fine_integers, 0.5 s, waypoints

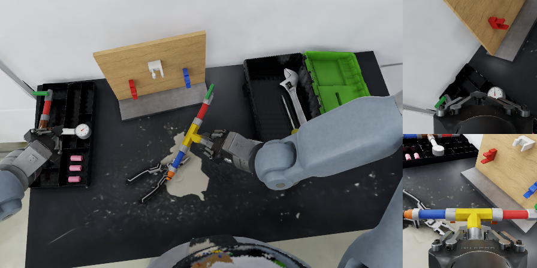R 392 -15 107, 49 51 -71, 82 -55 17, 24. L 455 356 168, 72 -10 -68, -60 -58 -55, 0. Camera 111 15 940, 34 -4 -94, -12 -99 0
39224,-1516,10706,-23568,-13639,-10853,2399,45464,35622,16781,-23285,12662,-10765,0

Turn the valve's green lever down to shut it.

43354,-2829,13381,-18182,-20144,-12249,0,45452,35638,16760,-23297,12650,-10748,0
